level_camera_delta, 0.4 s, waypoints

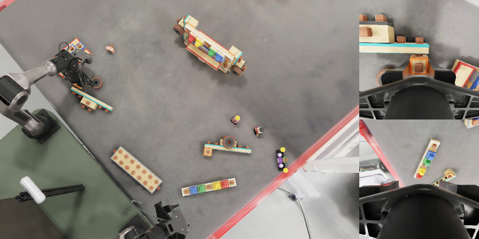R 3 1285 -162, 49 83 28, -49 -1 87, 72. L -424 1477 368, -7 99 -13, -90 -1 44, 31. Camera 1498, 0 99 14, 100 0 0

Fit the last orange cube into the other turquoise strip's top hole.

R500500500500500500501 L500500500500499500514
